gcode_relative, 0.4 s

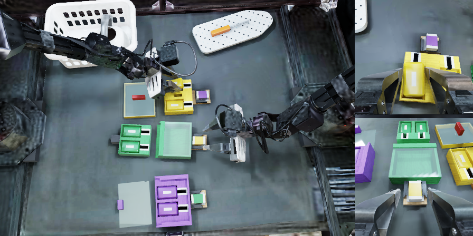R -61 -102 56, 7 81 -58, 100 -10 -2, 41. L 125 -30 41, 0 -71 -70, -100 -7 7, 33. Camera -279 -7 831, 34 -2 -94, -6 -100 0

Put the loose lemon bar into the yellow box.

T1 G91 G1 X0.0 Y0.0 Z0.0 A0.0 B0.0 C0.0 S42.1
T2 G91 G1 X-0.4 Y0.1 Z-0.4 A0.4 B-0.1 C-0.2 S0.0
